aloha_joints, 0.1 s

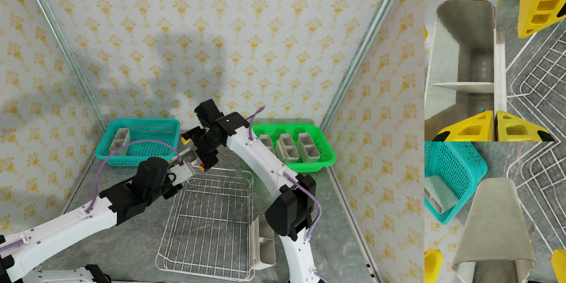R joints 37 122 130 -66 -14 84, 388 40 244, 26 51 -82, -61 -57 -55, 90. L joints -37 72 52 -12 -16 33, 324 92 219, 80 -30 -52, -59 -56 -58, 3. Camera -100 -41 810, 70 2 -72, 3 -100 0
[-0.642, 1.263, 0.900, -0.208, -0.287, 0.568, 0.03, 0.638, 2.127, 2.273, -1.154, -0.244, 1.474, 0.97]

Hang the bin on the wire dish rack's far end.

[-0.642, 1.263, 0.900, -0.208, -0.287, 0.568, 0.00, 0.638, 2.132, 2.277, -1.154, -0.245, 1.475, 0.54]
